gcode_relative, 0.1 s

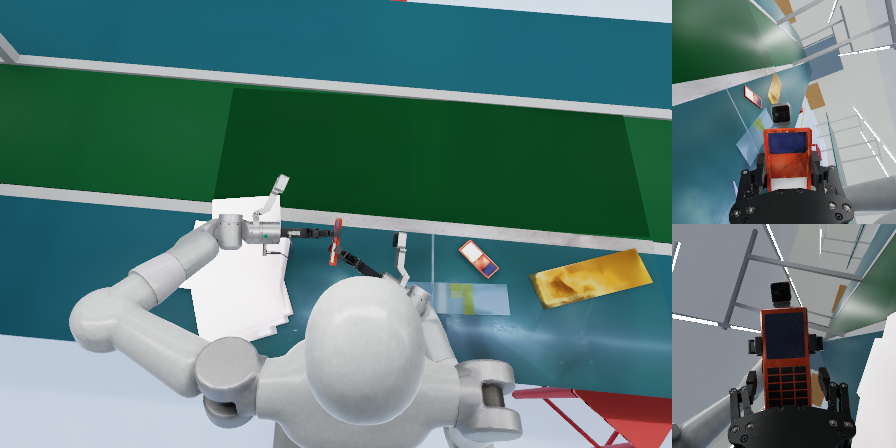R 347 50 216, 42 84 36, 35 22 -91, 71. L 386 64 234, 11 -98 -18, -35 -21 92, 52. Camera -30 51 1308, 38 0 -92, 5 -100 2

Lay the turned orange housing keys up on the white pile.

T1 G91 G1 X0.4 Y-0.1 Z-0.2 A-0.3 B0.1 C0.0 S37.5
T2 G91 G1 X0.0 Y0.0 Z0.0 A0.0 B0.0 C0.0 S38.0
